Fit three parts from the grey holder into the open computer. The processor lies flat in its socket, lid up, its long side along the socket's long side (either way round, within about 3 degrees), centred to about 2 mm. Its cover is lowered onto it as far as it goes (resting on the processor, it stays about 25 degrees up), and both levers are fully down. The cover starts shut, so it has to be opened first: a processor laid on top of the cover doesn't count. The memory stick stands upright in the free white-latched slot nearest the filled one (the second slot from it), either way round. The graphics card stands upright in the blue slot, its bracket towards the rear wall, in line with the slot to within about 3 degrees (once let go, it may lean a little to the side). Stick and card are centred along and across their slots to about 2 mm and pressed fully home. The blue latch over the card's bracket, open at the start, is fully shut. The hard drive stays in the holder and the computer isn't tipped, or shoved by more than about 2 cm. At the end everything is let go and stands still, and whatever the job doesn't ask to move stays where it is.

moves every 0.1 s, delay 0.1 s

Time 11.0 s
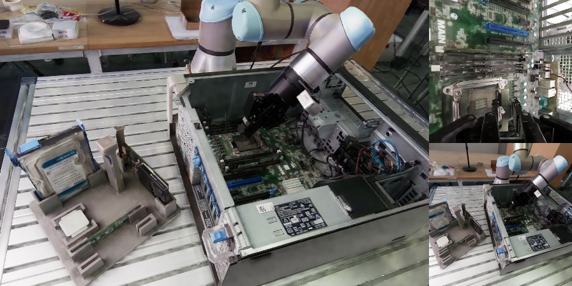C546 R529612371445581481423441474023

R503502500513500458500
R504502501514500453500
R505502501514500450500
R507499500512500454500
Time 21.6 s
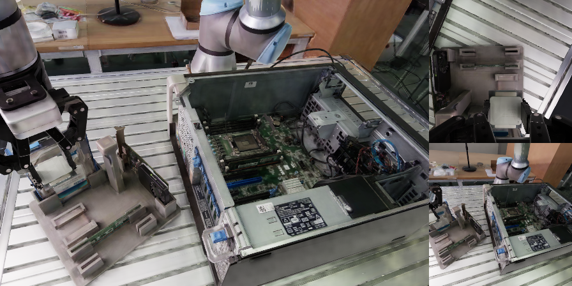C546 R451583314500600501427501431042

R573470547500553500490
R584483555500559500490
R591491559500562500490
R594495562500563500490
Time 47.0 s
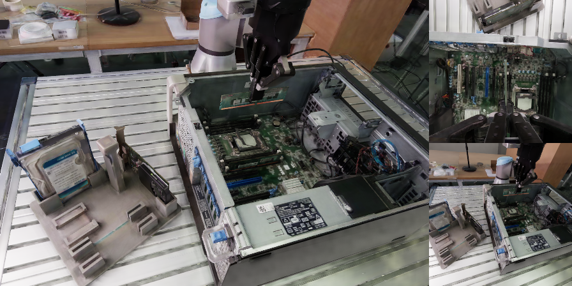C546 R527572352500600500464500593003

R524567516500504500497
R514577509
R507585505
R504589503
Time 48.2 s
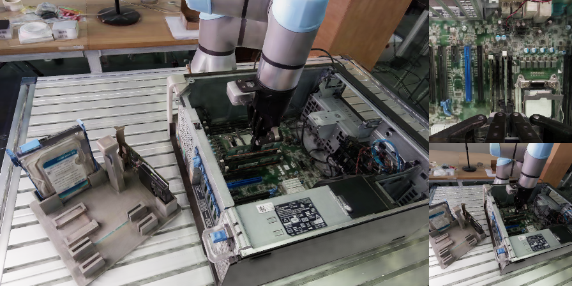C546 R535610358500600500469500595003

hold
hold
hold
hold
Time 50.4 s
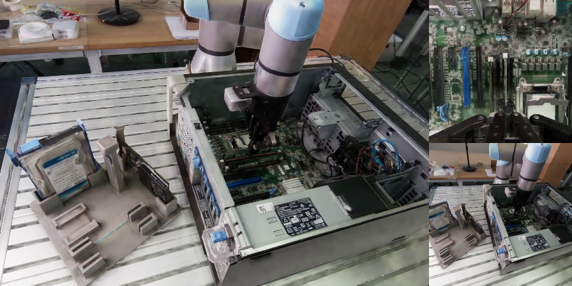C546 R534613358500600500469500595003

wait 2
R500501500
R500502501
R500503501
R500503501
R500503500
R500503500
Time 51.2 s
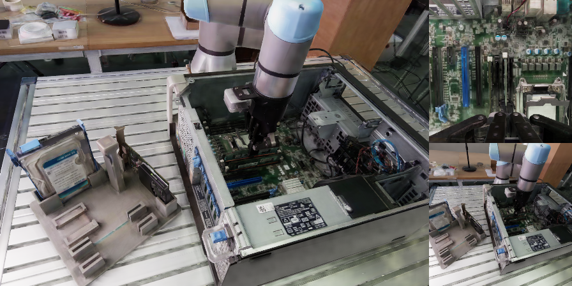C546 R534614358500600500469500595003

R500502500
hold
hold
hold
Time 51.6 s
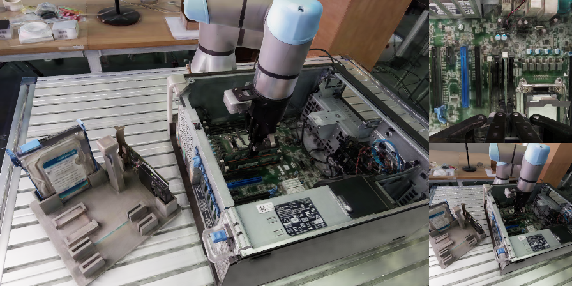C546 R534615358500600500469500595003

hold
R500501500
hold
R500502500
R500503500
R500503500
R500503500
R500503499
R500503499
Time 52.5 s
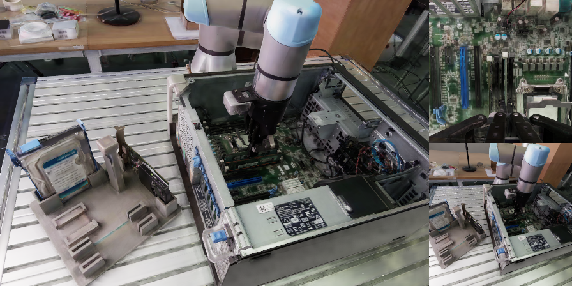C546 R534616358500600500469500595003

R500504500
R500503500
R500503500
R500503500
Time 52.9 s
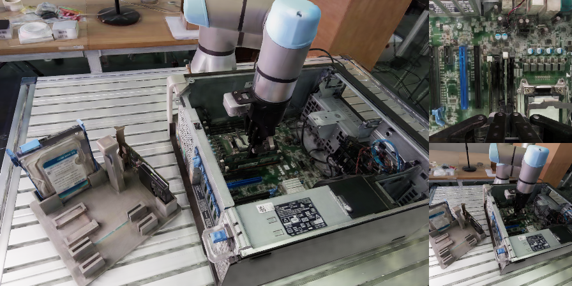C546 R534616358500600500469500595002

R500502500
hold
hold
hold
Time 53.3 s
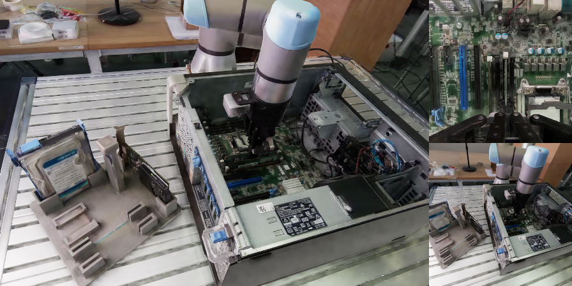C546 R534617358500600500469500595002

R500501500501500500514
R500500500
hold
hold
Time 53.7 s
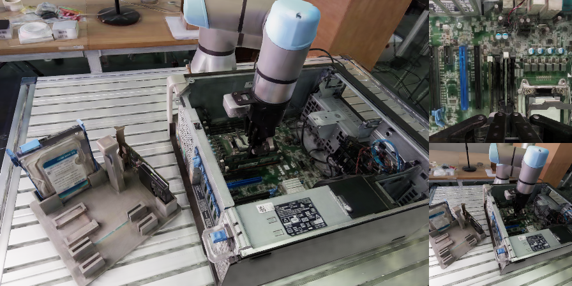C546 R534617358500600501469499595008

R500498499500500500492
R500498498499500500490
R500498498499500500490
R500498498499499500490
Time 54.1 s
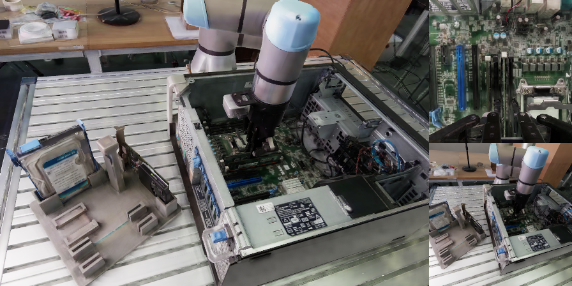C546 R534617358500600501469499595011

hold
hold
hold
R500492501
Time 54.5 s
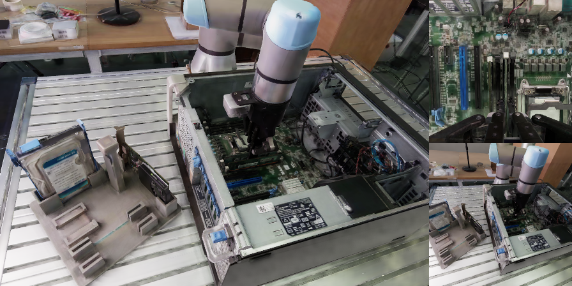C546 R534617358500600500468499595006

R500483501
R500461501
R500441501
R500422501
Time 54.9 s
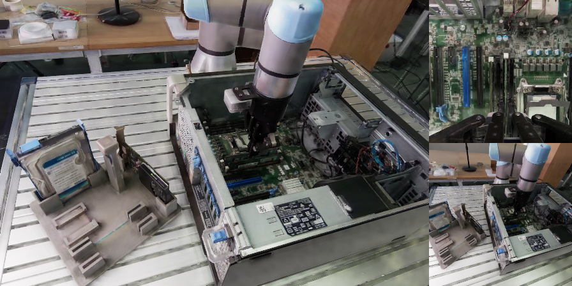C546 R534612358500600500468500595006

R500409501
R494408499
R488410497
R472424492500512500506
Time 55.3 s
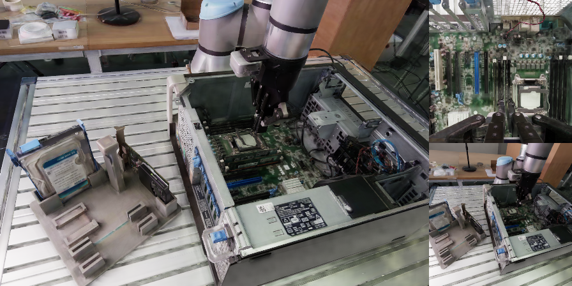C546 R533592357500600500468500595006

R459436487500524500506
R440455480500537500513
R425471474501547500513
R412483469501552500514
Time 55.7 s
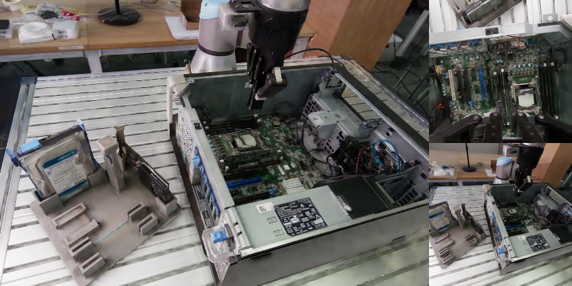C546 R525576353500600500483500599012

R404492466501555500514
R401498465501557500514
R401502465501557500514
R408511468500553500513
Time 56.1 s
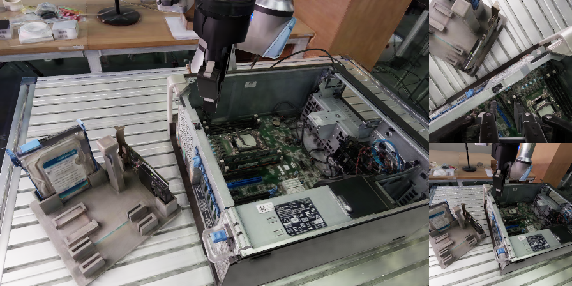C546 R503573344500600500528500596026

R416519470500548500511
R437539478500534500505
R456557485500522500500
R473556492500512500500
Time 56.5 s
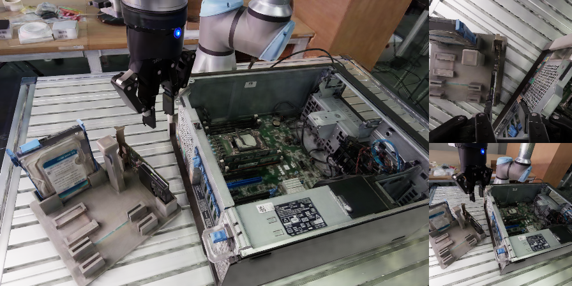C546 R484577336500600500563500578038

R486552497501506500500
R493538500501503500500
R497526501
R499516501
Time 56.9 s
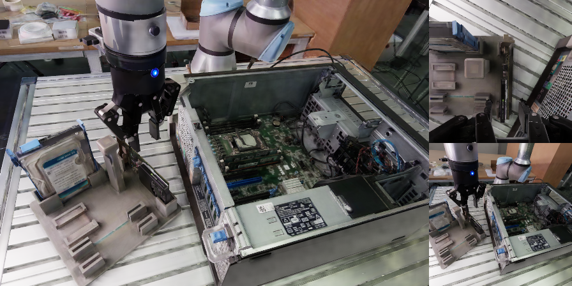C546 R479588334500600500568500573037

R499510502
R500507502
R500505502
R500504502
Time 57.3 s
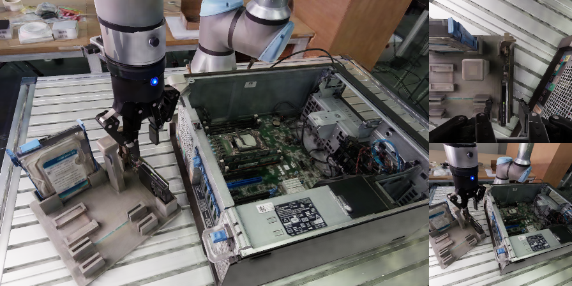C546 R479591334500600500568500573037

R500503501
hold
hold
hold
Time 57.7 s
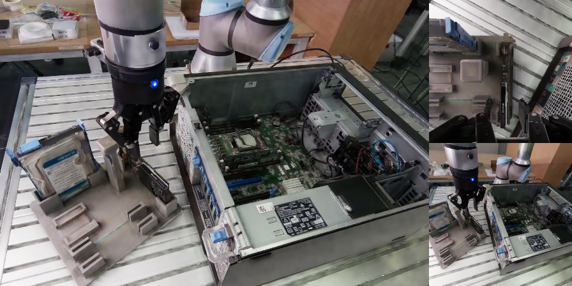C546 R479592334500600501569500573037

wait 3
R500510501499500499500
R500521501498499497500
R500534501497499497500
R501544501498499498500
R501550501
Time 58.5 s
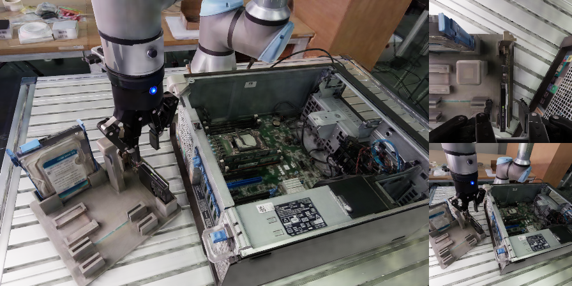C546 R479596335501600500569499573037

R501553501
R501544501
R500535501
R500523500
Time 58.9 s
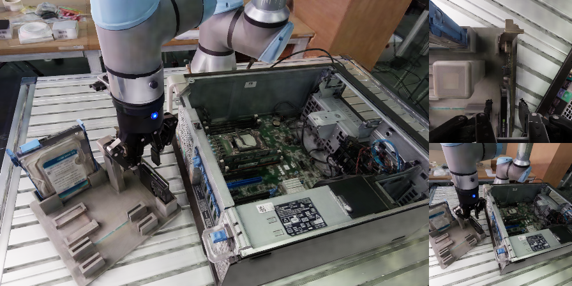C546 R479608335502600499568499573037

R500514500
R500508500500500499462
R501504500500500499462
R501502500500500500462
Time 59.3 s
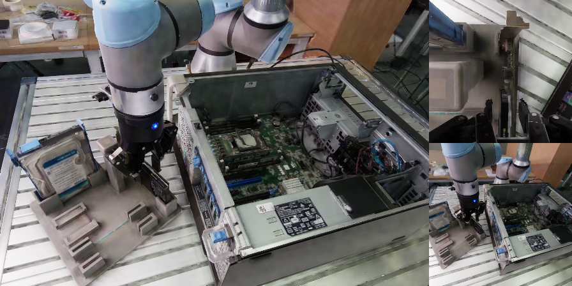C546 R479612335502600499568499573037

hold
R500500500499500500477
R500500500500500500484
R500500500500500500484
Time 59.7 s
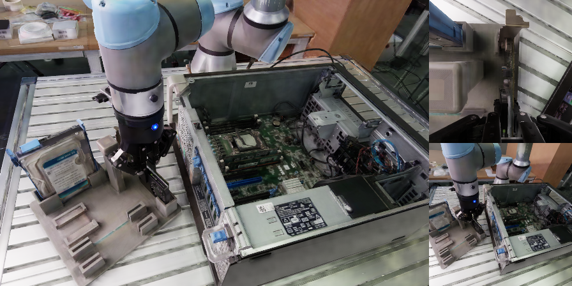C546 R479613335502600499568499573016

R501500501500500500484
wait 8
R500491501
R501482501
R500465501
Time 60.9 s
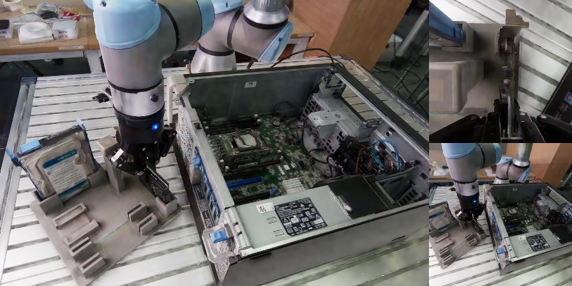C546 R479613335502600499568499573016

R499449499
R499431499
R499417499
R500407499
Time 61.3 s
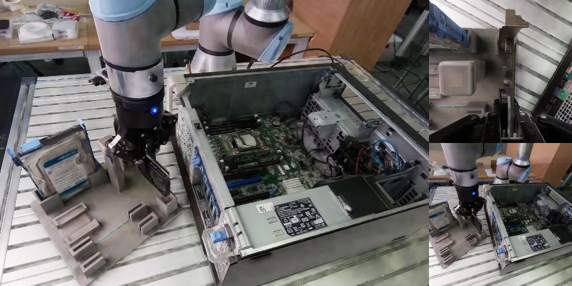C546 R479602335502600499568499573016

R500401500
R504402500
R508404501
R524418503500491500490
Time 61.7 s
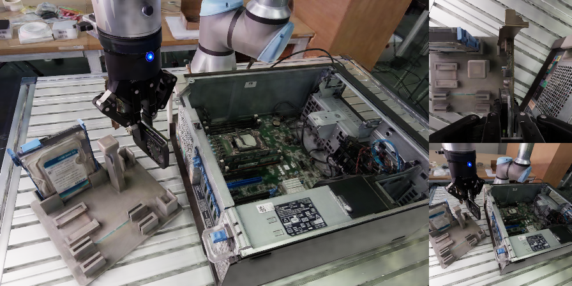C546 R479580335502600499568499573016

R538431504500481501490
R559451506500469501490
R575467507499460501490
R588480508499454502490
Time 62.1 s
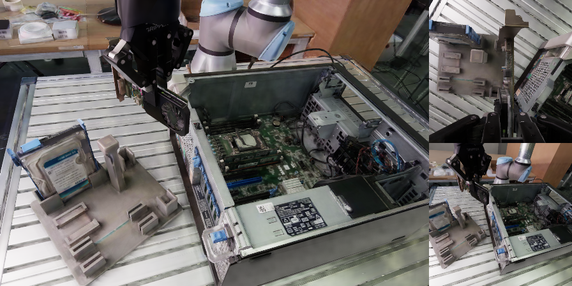C546 R487564336502600499558499581016

R596488509499450502490
R600494510500448502490
R602497511500448502490
R598502510500447502490
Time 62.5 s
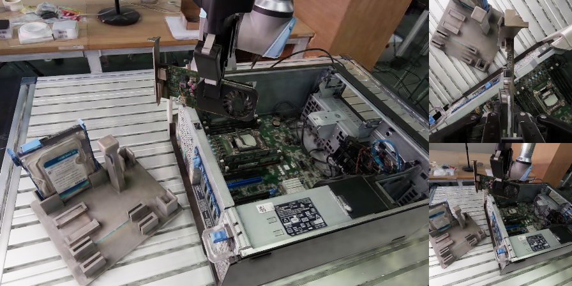C546 R509560338501600499521500598016

R594507510500447502490
R575521508500458501490
R557533506500470501490
R534550503500482501490
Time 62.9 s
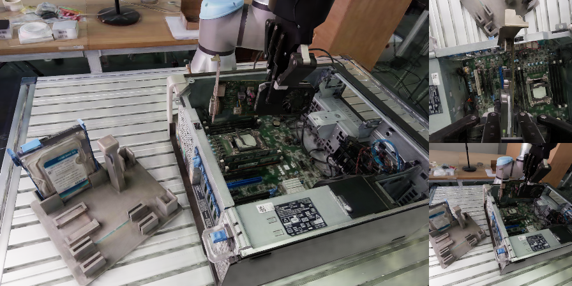C546 R531562341500600500480500598016

R516563501500490501490
R504572500500495500490
R496577499
R493580499
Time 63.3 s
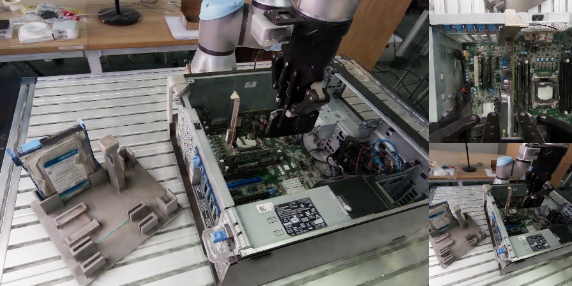C546 R537576341500600500469500595016

R491580499
R492565499
R494550499
R496533500
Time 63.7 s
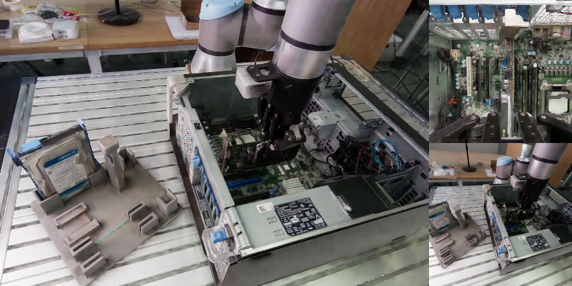C546 R535595341500600500468500595016

R497520500
R498511500
R499505500
R499502500
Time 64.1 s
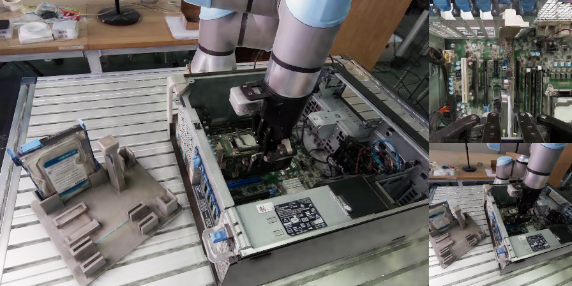C546 R534601341500600500468500595016

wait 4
R498500499
R495501498
R493502497
R492503497
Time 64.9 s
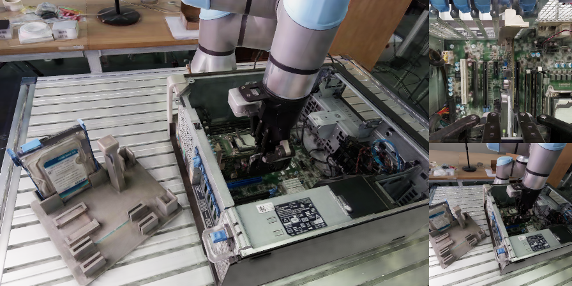C546 R534602341500600500468500595016

R492504497
R493504497
R494503497
R495504498
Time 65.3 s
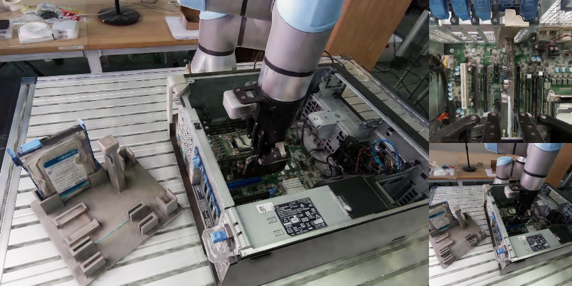C546 R532603340500600500468500595016

R496504499
R497504499
R497505499
R498504499
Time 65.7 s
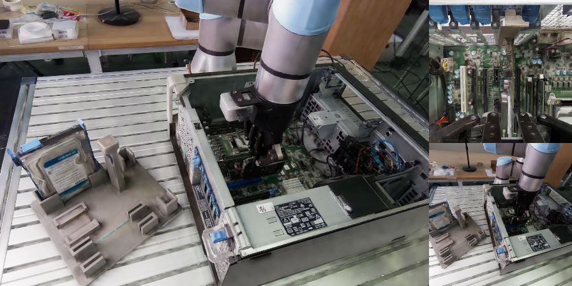C546 R531604339500600500468500595016

R498504499
R499504500
R499504500
R500504500
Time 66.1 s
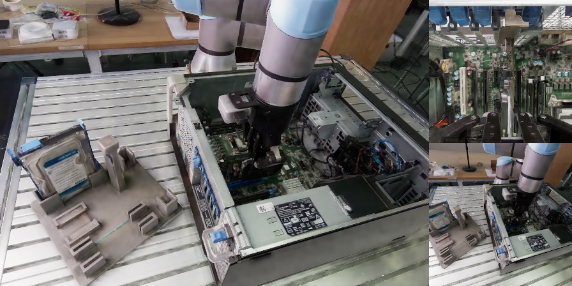C546 R530604339500600500468500595016

R500504500
R500504500
R500504500
R500504500
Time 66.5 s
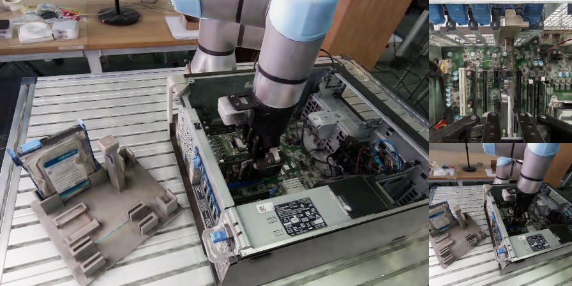C546 R530605339500600500468500595016

R500505500
R500505500
R500504500
R500503500
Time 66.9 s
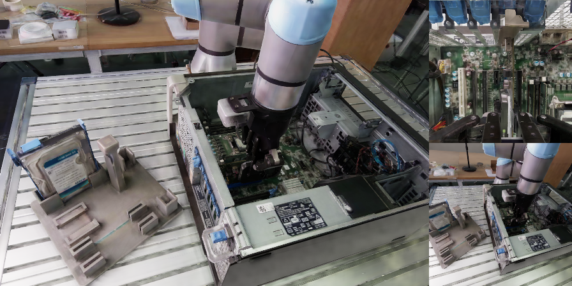C546 R530606339500600500468500595016

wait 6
R500501500
R500502500
R499503500
R499503500
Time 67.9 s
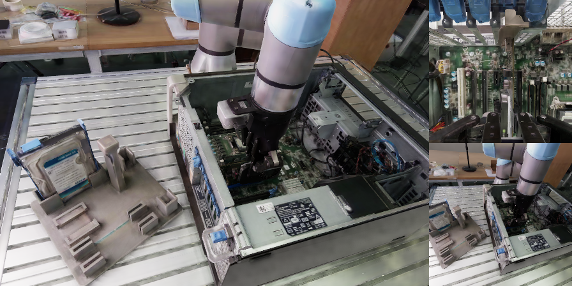C546 R530607339500600500468500595016

R499504500
R500503500
R500503500
hold
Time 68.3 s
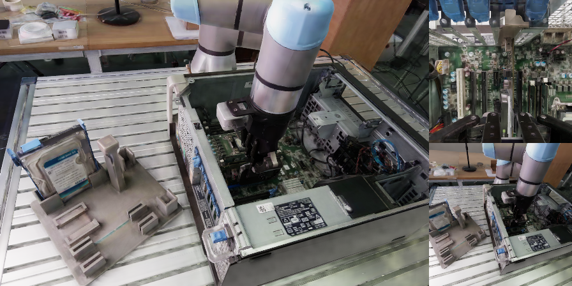C546 R530608339500600500468500595016

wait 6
R500501500
R500502500
R500503500
R500503500
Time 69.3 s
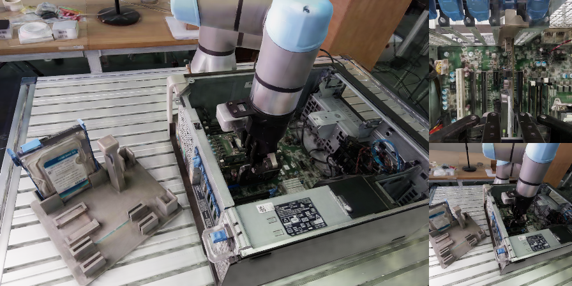C546 R530609339500600500468500595016

R500503500
hold
hold
hold
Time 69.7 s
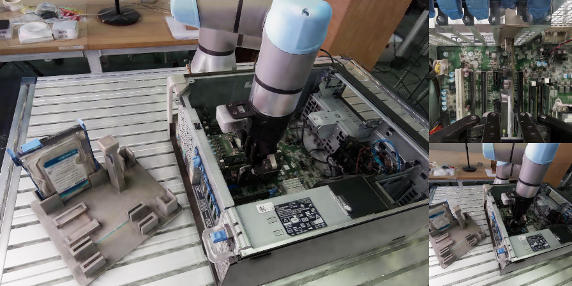C546 R530609339500600500468500595016

hold
R500500500500500500514
R500500500500500500512
R500499501500500500512
R500499501500500500512
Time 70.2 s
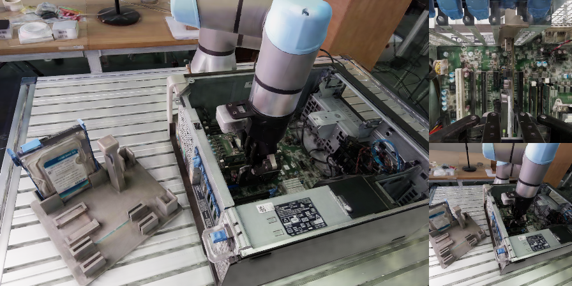C546 R530609339500600500468500595020

hold
hold
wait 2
R500491500
R500483500
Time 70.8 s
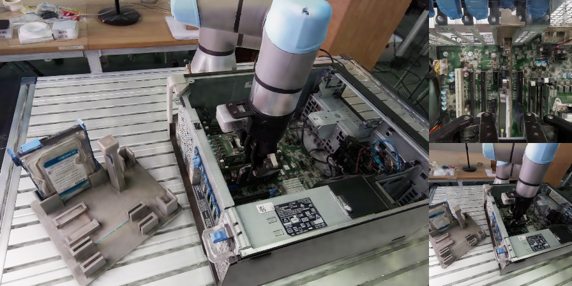C546 R530609339500600500468500595028

R500469499
R500457498
R500440498
R500427498
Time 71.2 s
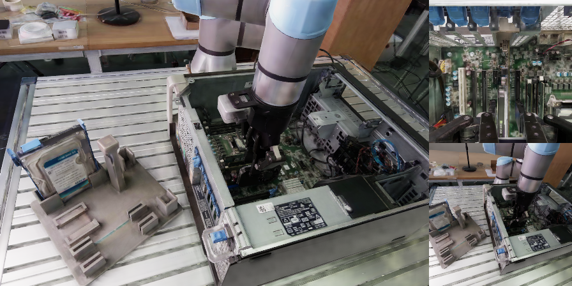C546 R530603340500600500468500595028

R494423497
R488422495
R473437491502500493491
R460451487505500485491
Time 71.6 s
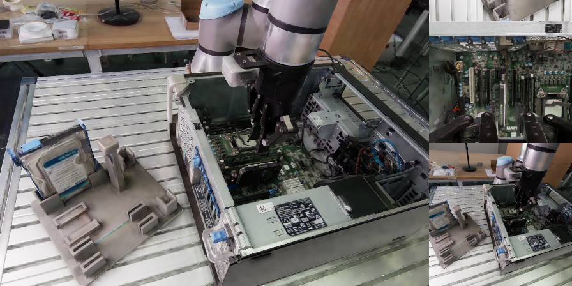C546 R529586339500600500468500595028

R445468483507500479483
R434481479508500474483
R427491477508500472483
R423497476508500471484
